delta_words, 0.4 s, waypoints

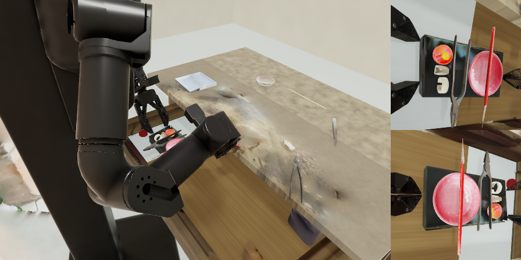R -7 679 693, -33 87 38, 77 1 64, 0. L -147 686 897, 39 82 -42, -73 0 -68, 68. Camera 603, 0 61 79, 100 0 0

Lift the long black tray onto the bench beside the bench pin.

R left 5 down 8 away 7 tipaway 0 L right 6 down 8 near 6 tipnear 1 open 1
